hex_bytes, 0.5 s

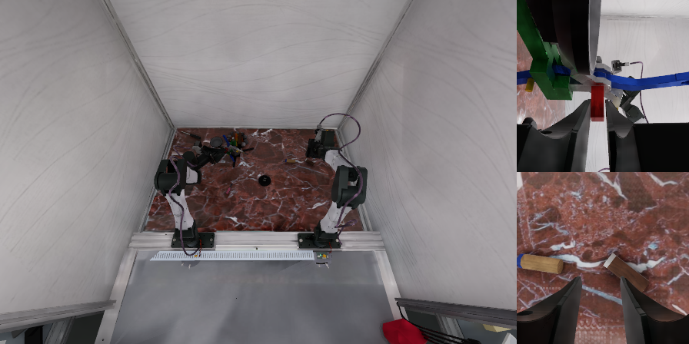R 313 868 645, -11 71 69, 99 13 2, 36. L -178 815 618, 69 -2 72, -6 -100 2, 11. Camera 964, 1 86 51, 100 -1 0

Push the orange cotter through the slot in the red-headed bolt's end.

8D9AED83861869A948980800800800800800800FFB
